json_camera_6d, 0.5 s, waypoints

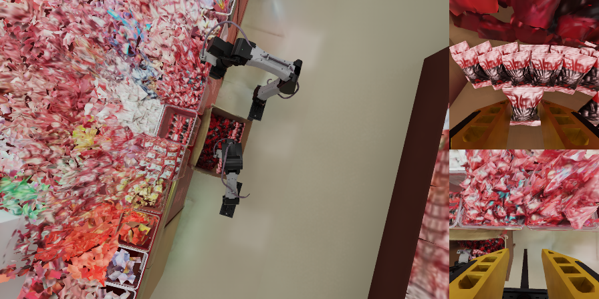R -54 -385 951, -47 -6 88, 26 -96 7, 40. L 31 62 1369, -1 15 99, 27 -95 15, 31. Camera 1182, 0 -7 -100
{"right": {"position": [-0.054, -0.385, 0.951], "rotation": [-0.840, -0.265, -0.473, 0.263, -0.962, 0.072], "gripper": 0.040}, "left": {"position": [0.031, 0.062, 1.369], "rotation": [-0.964, -0.263, 0.034, 0.265, -0.952, 0.151], "gripper": 0.031}}

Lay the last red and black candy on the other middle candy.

{"right": {"position": [-0.055, -0.385, 0.951], "rotation": [-0.840, -0.264, -0.473, 0.262, -0.962, 0.072], "gripper": 0.040}, "left": {"position": [-0.010, 0.042, 1.165], "rotation": [-0.938, -0.308, -0.160, 0.308, -0.951, 0.028], "gripper": 0.029}}
